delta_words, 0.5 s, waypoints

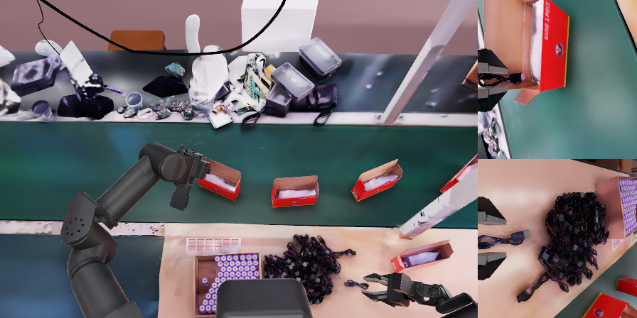R 387 1264 182, -71 67 22, 28 -3 96, 35. L -136 1156 549, 12 88 46, -94 -5 34, 17. Camera 1304, -1 90 45, 100 1 0

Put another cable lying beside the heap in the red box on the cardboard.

R down 18 away 1 tipleft 1 close 33 L down 29 away 5 tipaway 0 close 14
